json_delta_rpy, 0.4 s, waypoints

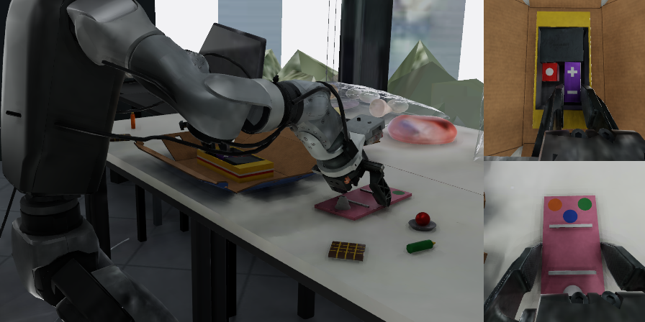R 352 -257 13, 66 13 -74, 18 -98 -1, 74. L 269 28 26, -1 -57 -82, -100 2 -1, 20. Camera -313 -909 326, 54 80 -27, 83 -56 0

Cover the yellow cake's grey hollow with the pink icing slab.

{"right": {"position": {"x": 0.0, "y": 0.1, "z": 0.0}, "rotation": {"roll": 0.0, "pitch": 0.0, "yaw": 0.1}, "grip": 0.73}, "left": {"position": {"x": 1.1, "y": -0.3, "z": 0.1}, "rotation": {"roll": 0.3, "pitch": 0.5, "yaw": 0.0}, "grip": 0.38}}
